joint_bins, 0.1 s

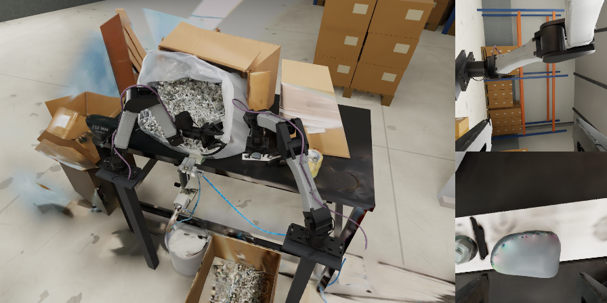R joints 47 141 120 -63 6 32, 352 -95 41, 14 0 -99, 25 -97 4, 55. L joints -51 116 44 85 43 -100, 200 21 211, -8 -99 15, 3 15 99, 53. Camera -636 -385 977, 68 31 -67, 41 -91 0

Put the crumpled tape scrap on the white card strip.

129 124 132 121 128 129 158 128 128 128 128 128 128 153
